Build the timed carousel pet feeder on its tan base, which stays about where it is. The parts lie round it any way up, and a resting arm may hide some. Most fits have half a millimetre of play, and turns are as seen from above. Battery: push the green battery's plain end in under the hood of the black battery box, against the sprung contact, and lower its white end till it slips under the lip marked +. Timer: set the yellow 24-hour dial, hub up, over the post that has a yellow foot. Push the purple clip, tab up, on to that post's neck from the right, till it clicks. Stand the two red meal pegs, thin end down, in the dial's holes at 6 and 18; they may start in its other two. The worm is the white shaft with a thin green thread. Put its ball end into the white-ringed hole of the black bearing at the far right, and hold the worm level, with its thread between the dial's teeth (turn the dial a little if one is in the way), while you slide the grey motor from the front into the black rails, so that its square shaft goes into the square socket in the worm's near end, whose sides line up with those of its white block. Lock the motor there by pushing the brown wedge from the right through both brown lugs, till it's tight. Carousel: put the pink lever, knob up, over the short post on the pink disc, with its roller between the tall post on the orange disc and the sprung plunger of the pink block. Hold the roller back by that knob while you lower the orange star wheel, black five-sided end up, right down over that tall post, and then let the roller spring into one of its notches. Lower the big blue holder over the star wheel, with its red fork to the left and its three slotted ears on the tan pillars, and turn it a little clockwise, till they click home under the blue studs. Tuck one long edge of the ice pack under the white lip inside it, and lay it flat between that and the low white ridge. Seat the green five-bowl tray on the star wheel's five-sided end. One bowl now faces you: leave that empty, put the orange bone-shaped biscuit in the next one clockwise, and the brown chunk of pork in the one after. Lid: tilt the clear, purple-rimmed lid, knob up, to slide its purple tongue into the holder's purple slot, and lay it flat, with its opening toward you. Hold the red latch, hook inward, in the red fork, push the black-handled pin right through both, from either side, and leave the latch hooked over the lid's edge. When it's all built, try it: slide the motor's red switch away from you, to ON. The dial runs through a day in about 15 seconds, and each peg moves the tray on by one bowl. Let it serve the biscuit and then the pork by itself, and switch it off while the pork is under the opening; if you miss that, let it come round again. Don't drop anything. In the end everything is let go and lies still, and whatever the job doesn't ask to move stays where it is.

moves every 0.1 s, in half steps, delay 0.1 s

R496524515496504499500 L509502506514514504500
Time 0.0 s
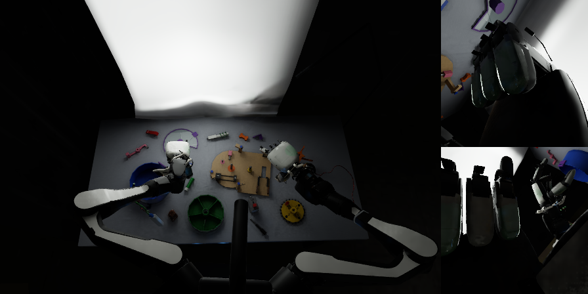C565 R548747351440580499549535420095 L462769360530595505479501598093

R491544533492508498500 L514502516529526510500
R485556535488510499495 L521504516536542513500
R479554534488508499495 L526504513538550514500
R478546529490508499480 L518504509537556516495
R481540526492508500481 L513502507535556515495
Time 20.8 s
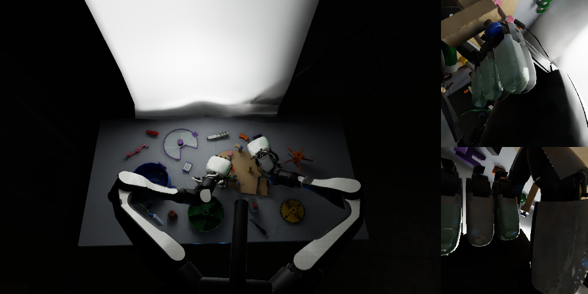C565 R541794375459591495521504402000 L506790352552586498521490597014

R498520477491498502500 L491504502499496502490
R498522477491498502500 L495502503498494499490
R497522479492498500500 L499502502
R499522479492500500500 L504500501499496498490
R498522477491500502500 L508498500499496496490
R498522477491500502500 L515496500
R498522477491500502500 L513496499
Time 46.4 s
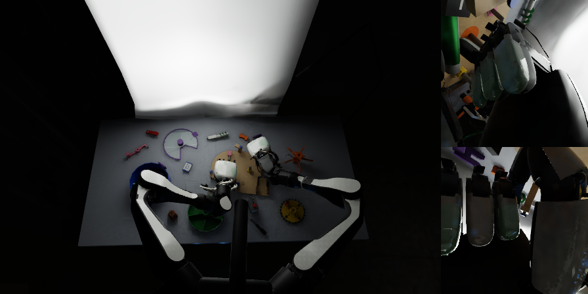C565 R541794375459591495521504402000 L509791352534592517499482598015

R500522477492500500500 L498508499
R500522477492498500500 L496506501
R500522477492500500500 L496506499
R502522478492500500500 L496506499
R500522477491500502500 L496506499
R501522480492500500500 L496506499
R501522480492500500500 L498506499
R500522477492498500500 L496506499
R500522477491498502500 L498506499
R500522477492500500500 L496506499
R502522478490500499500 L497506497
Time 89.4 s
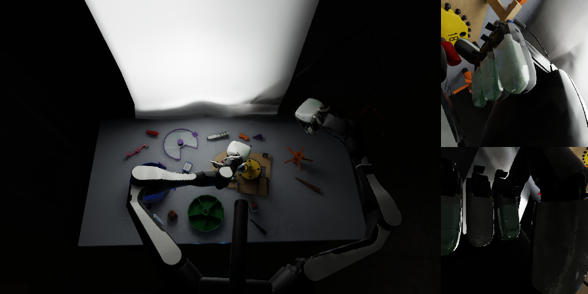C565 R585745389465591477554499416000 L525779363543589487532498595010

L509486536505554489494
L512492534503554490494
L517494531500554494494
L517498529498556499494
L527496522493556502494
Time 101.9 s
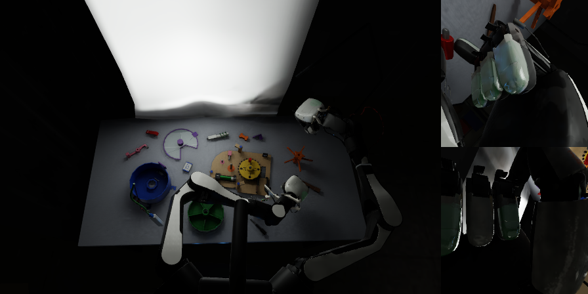C565 R585745389465591477554499416000 L575786328523597491559493580011

L526544503499492502493
L507530496
L499516498
hold
L503496503
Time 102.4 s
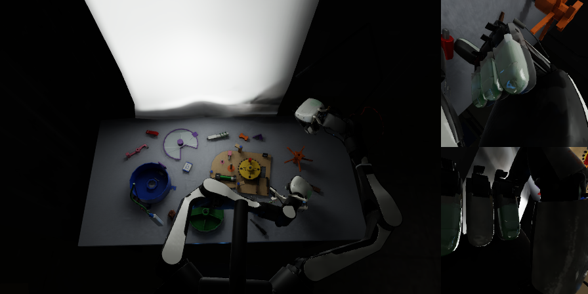C565 R585745389465591477554499416000 L579793329521597492554496584011

L503496503
L501498502
L502498501
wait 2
L502502501
L502506501
L502510501
L500514500
L501516498
L500514500
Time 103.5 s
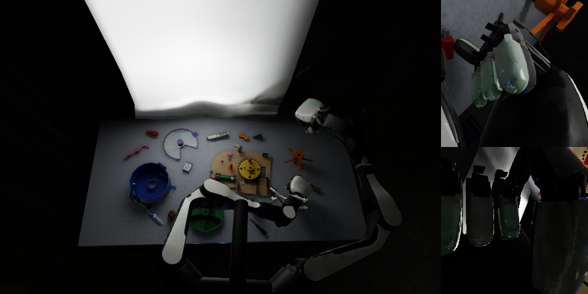C565 R585745389465591477554499416000 L580794329522597492553495584011

L500508500
hold
hold
hold
L500502500500500500516
L500502500500500500516
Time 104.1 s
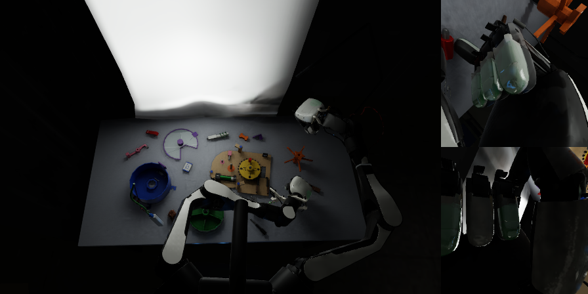C565 R585745389465591477554499416000 L580795329522597492553495584011

L501502498500500500513
L501502498500500500508
L499502498498500501506
L499502496498500501505
L499502496
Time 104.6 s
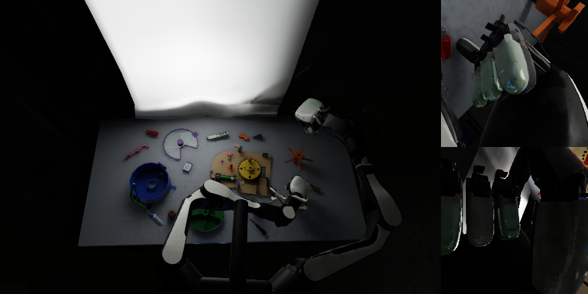C565 R585745389465591477554499416000 L580795330522597493554494584017

hold
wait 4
L499476498
L496448499
R495520478498510508500 L492436514492514490500
R491540454498520514500 L485436535485528479500
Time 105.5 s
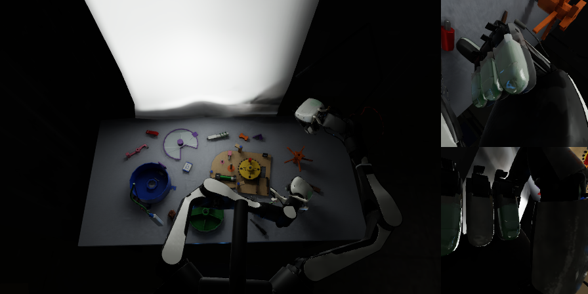C565 R584746389463590477553500415000 L580791327521597489556498583018

R494564420495532517500 L451462560478536474505
R498578398492542516500 L426482576477536471505
R503582385490544514516 L394488572480538474509
R502580383491542510516 L377486561485540478509
R503578379491546510531 L361478540488540484512
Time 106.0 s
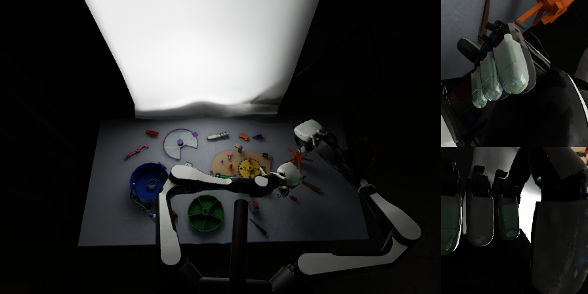C565 R579761369440579491520504402004 L567782336535584458581495558022

R503578377490548508526 L352474529492540490510
R504580375490550508536 L351468515489538495512
R503580377492550508529 L346474513499540504510
R510582376494550507527 L349474508500536508511
R512582375497550505520 L352472503497534512509
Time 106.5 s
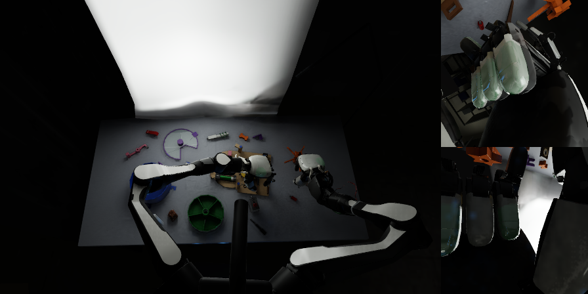C565 R579776347432572515479501402036 L537777337523578442595495530031

R513576379497546505514 L352476498496534515507
R511568385498542508510 L352480496498534516505
R508552407498532506507 L364486499497530518500
R505540425498522501506 L374488498497526518500
R501522457498512501505 L405492500498520514500
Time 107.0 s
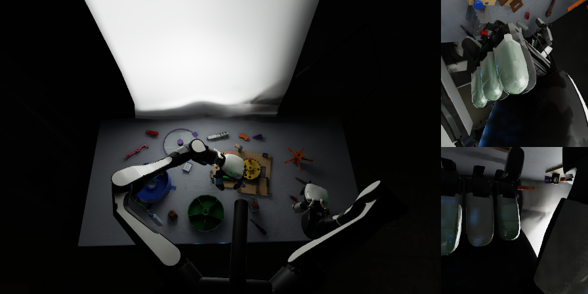C565 R582789324438567540446500416047 L505772334495576435600507501034

R497512479498504501505 L428494500499514510500
R498504493500500500505 L460498504500506506500
R501500498500500500505 L482498504
R499500498500500500505 L494500507
R501500498500500500505 L497500505
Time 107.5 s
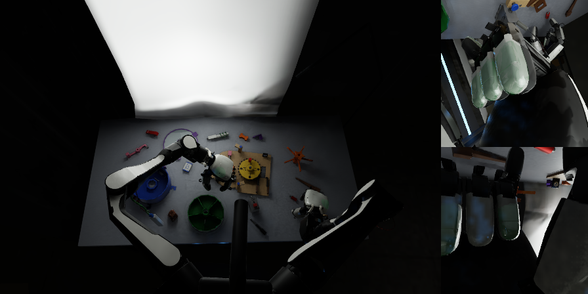C565 R582791321439567542443500418048 L494771333486574435599513493034

R501500498500500500505 L497500505
R501500498500500500505 L497500505
R499500498500500500505 L497500505
R499500498500500500505 L497500505
R499500498500500500505 L497500503
R499500498500500500505
R499500498500500500505
R496498514499500502489
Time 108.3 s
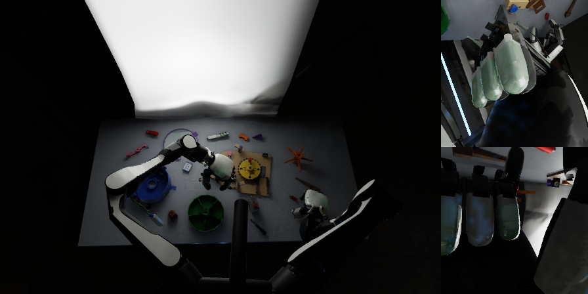C565 R582791321439567542443500418048 L494771334485575435599513493034

R492496529499500502489
R488500536500498500480
R491500541502498501483
R492504531501500502489
R493508519
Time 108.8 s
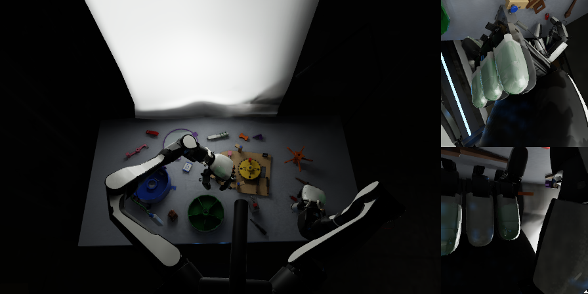C565 R580792326438567541444499417030 L494771334485575435599513493034

R495512511
R493516504
R493516502
R493516502
R498512501500500500492
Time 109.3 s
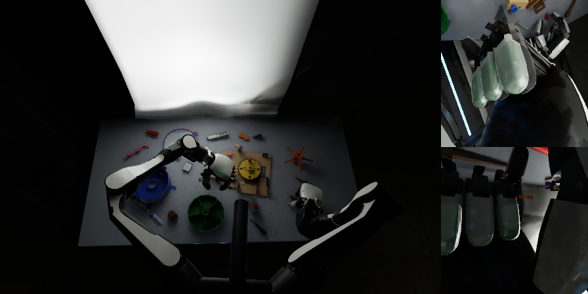C565 R579794328438567541444499417029 L494771334485575435599513493035

R498510501500500500492
R498512501500500500486
R501512502500500500489
R503512505500500500481
R506510508501500498486
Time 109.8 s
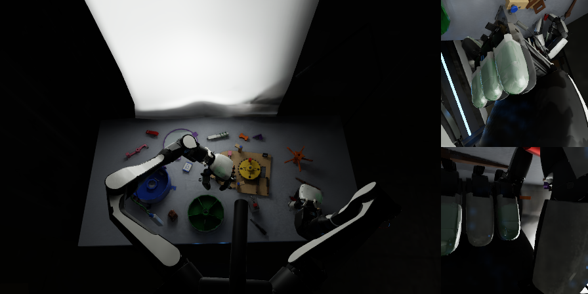C565 R578795327437566541444499417013 L494771334485575435599513493035

R510506509501502498492
R511506507501502498492
R511506507501502498492
R510506509
R510506509
R510506509
R511506507
R511506507
R510506509
R508506508
R510506509
R510478509
R510450509501500496493
R501444513509482488493
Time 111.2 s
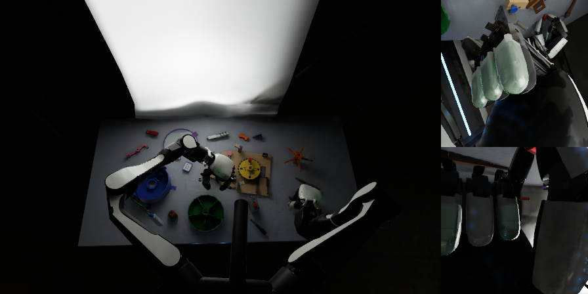C565 R579792327438567541444499417010 L494771334485575435599513493035

R489454518515464481493
R479470517518452478493
R475478516521450476493
R472480520525448476493
R471484523525448476493
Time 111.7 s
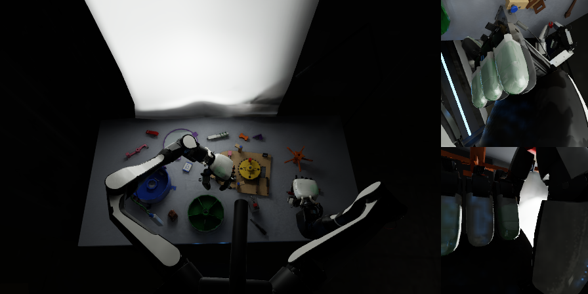C565 R573783333438573528483522404010 L494771334485575435599513493035

R467488522525448477493
R467490522526450478493
R465490522529450477493
R463490521530450479493
R463490521530450479493
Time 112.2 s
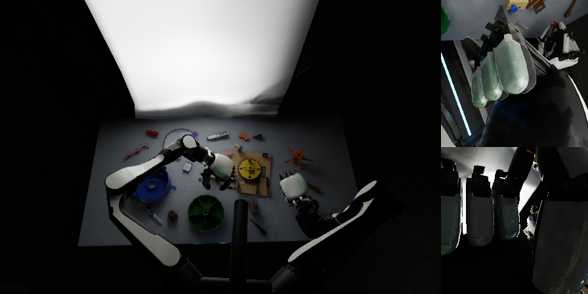C565 R563780338442580519532543416010 L494771334485575435599513493035

R466492520533452478493
R466492520533452478493
R461492521532452479493
R463492521535452478493
R463492521539452479493
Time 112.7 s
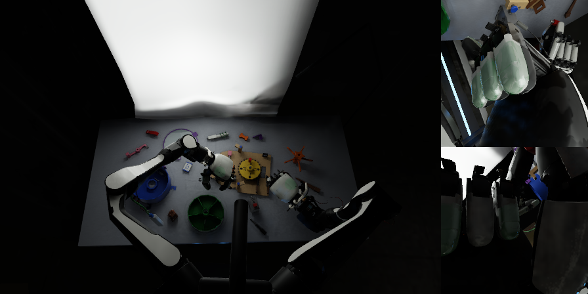C565 R554777342450585519571552453010 L494771334485575435599513493035

R464492519539454479493
R464492519539456479493
R463492521539456479493
R463492521540456480493
R465492522542456480493
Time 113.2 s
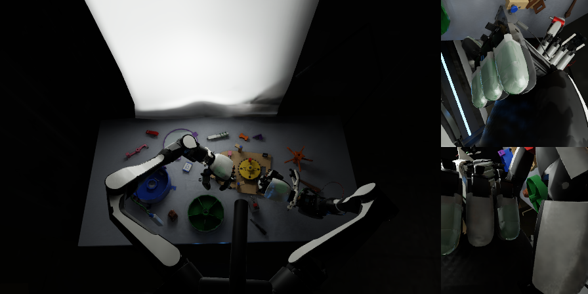C565 R545776345456586527589546498010 L494771334485575435599513493035

R464492519542456480493
R466494520543458478493
R466494520545458479493
R468496521544458481493
R468500519544460481493
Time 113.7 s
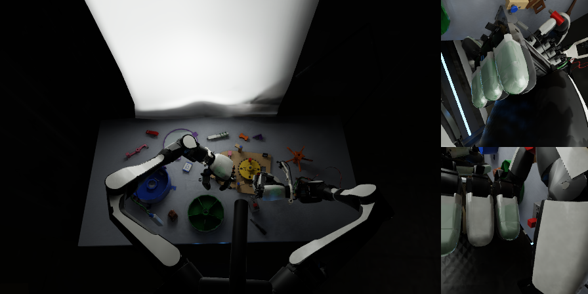C565 R537775347459582540587521546010 L494771334485575435599513493035

R473504518542462480493
R476508514539462479493
R484524512524478488493
R491538512511494499493
R495532503
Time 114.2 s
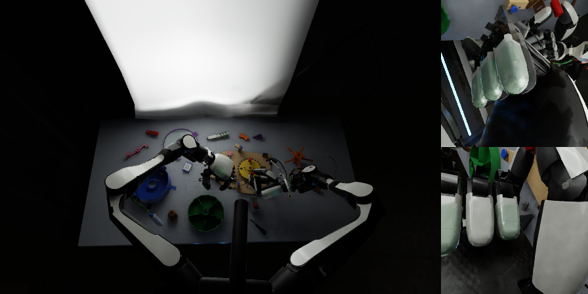C565 R533779351458574553572492569010 L494771334485575435599513493035

R497520495
R497504495
hold
hold
R499506498501500496493
R495512497502502492493
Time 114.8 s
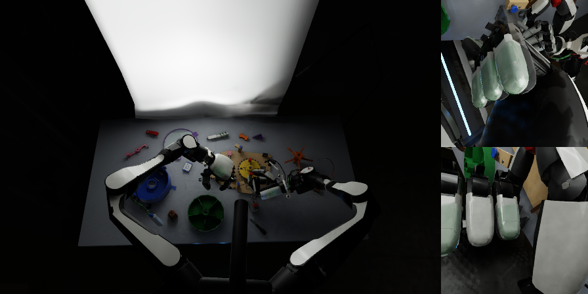C565 R532782350458574552572492569010 L494771334485575435599513493035

R495510497502502492493
R495504497
hold
hold
hold
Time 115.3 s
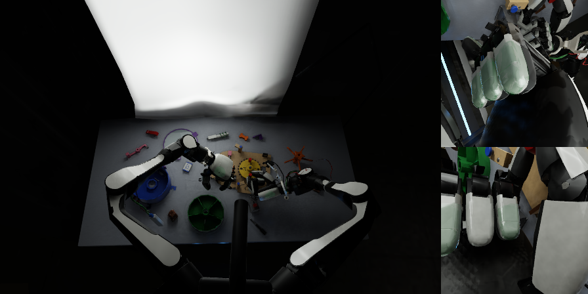C565 R532783350461575553572489569010 L494771334485575435599513493035

hold
R500498500
R502498501
hold
R501500502
R499502502
R500504500
R500506500
R502508501
R500510500
R501512498
R499514498
R499516498
R499514498
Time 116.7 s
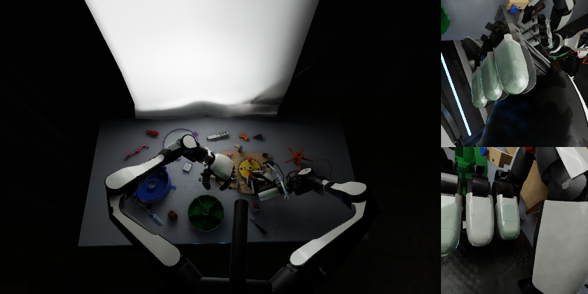C565 R532785350461575553572488569010 L494771334485575435599513493035

R501510498
R501506498
hold
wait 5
R498500499500500500516
R498500499500500500516
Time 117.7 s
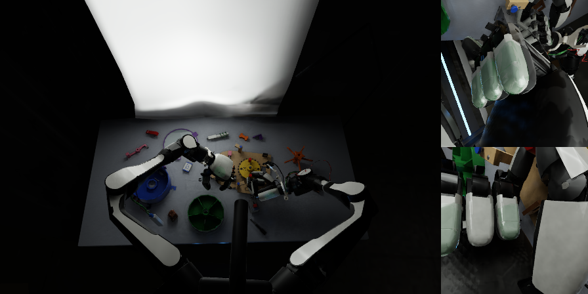C565 R532787350461575553572488569010 L494771334485575435599513493035

R500500500500500500512
R500500500500500500508
R500500500500500500506
R500500500500500500505
R500500500500500500505
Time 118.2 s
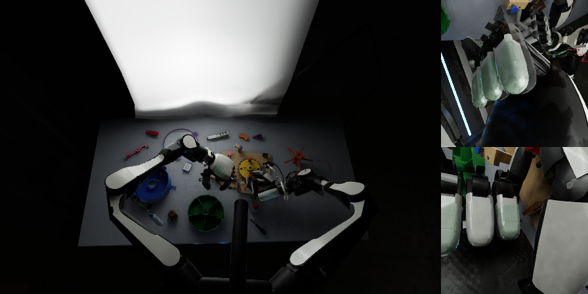C565 R532787350461575553572488569017 L494771334485575435599513493035

R500500500500500500505
R500500500500500500505
R500500500500500500505
R500500500500500500505
hold
R504476493
R510452486
R523434498491506502500
R537430516485512502500
R552456563478524498505
R560482601472534495505
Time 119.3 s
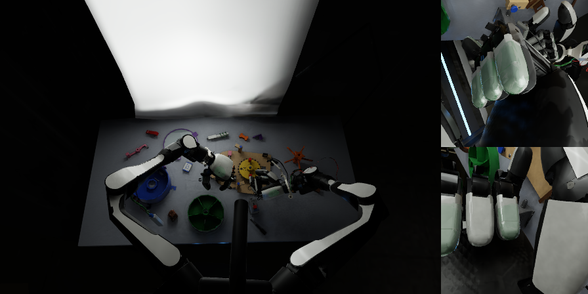C565 R536778350463581547575496566017 L494771334485575435599513493035

R558504627477542492507
R547516630480542491507
R537524628480542489508
R534524629482544489507
R532524616488542489506
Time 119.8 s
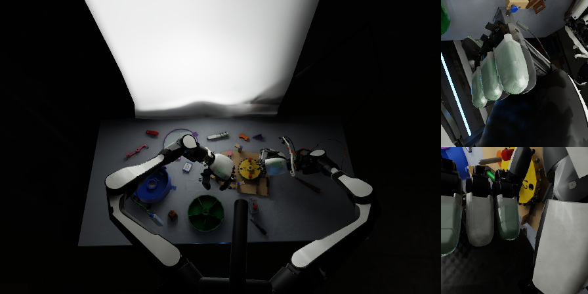C565 R551782380488594533595501531020 L494771334485575435599513493035

R531526601490538489505
R524526573492528490505
R519524553497518489505
R507514527500508494505
R499504512501504498505
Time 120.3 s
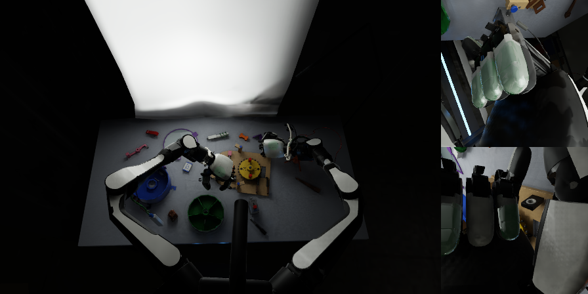C565 R557788396504596528599493510021 L494771334485575435599513493035

R497498503
R498496501
R499496502
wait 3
R477502510
R455508515
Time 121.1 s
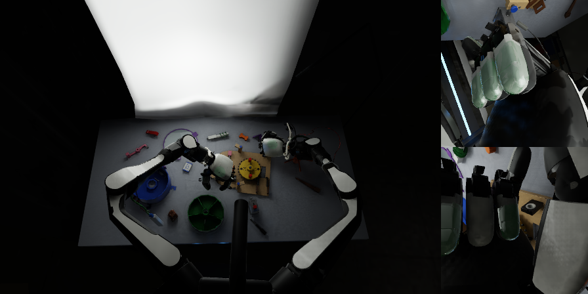C565 R557788397504596528599493509021 L494771334485575435599513493035

R455506513
R458512512499500502500
R467516514
R473516516
R475512510500502500500
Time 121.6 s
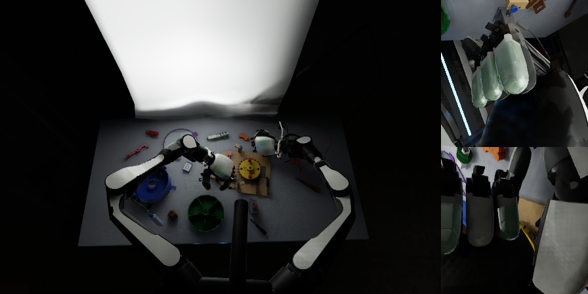C565 R549790399504596528599494508021 L494771334485575435599513493035

R485514509
R494514507
R498516506
R498518506
R499516504
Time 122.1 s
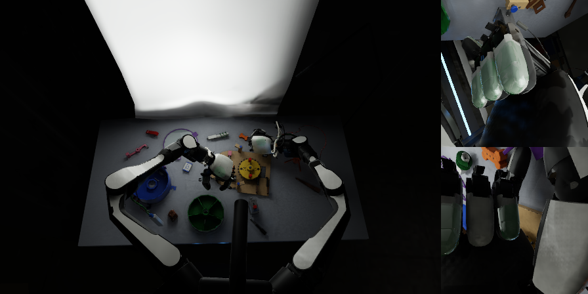C565 R547793402504596528600494507021 L494771334485575435599513493035

R498514501500498500496
R498512499
R499512498500500500491
R499510498500500500492
R499510498501500498482
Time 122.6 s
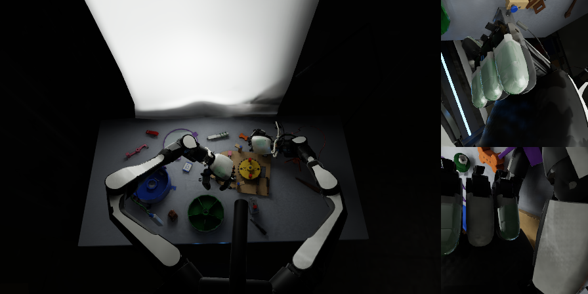C565 R546795402503596529600495508016 L494771334485575435599513493035

R501508498499500498485
R503506497499500498490
R503506497499500498490
R503506497499500498490
R504506499
R504506499
R504506499
R503506497
R503506497
R503506497
R504506499
R504506499
R504506499
R503506497
R503506497
R503506497
R504506499
R504506499
R504506499
R503506497
R503506497
R503506497
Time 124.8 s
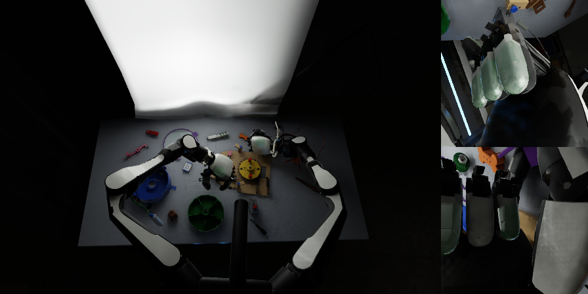C565 R546795402503596528600494508013 L494771334485575435599513493035

R504506499
R504506499
R504506499
R503506497
R503506497
R502506499
R504506499
R503480497
R503454495498502499490
R526450463483508502490
R549454438470516505490
R571450419465520507490
R581442412464522509490
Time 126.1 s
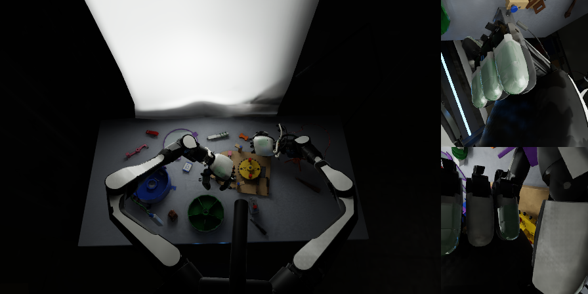C565 R550790392504599510600496502013 L494771334485575435599513493035

R571438401462520513490
R558438395459516514490
R537454383457510514490
R526470379454508511490
R525490372451506504490
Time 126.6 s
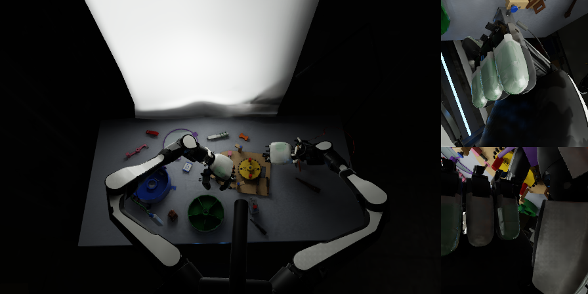C565 R562780366493596472599503486013 L494771334485575435599513493035

R529502373451504499490
R529514375446502494490
R525524380444502492490
R523528396451504489490
R522528407457508484490
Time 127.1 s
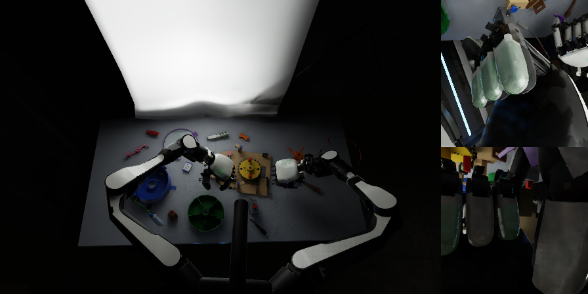C565 R568783334493570429598490481013 L494771334485575435599513493035

R514536446476506490490
R503542480492500498490
R497530495
R497512497
hold
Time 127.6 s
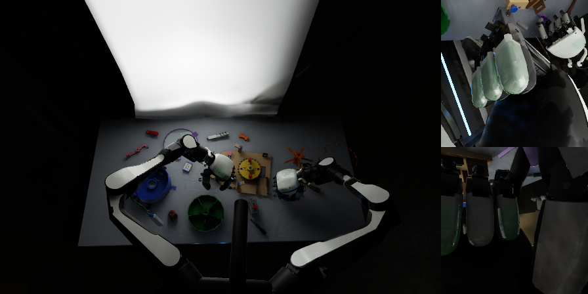C565 R571790327495562422597483481013 L494771334485575435599513493035

hold
hold
hold
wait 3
R502504501491500502490
R504508501481500503490
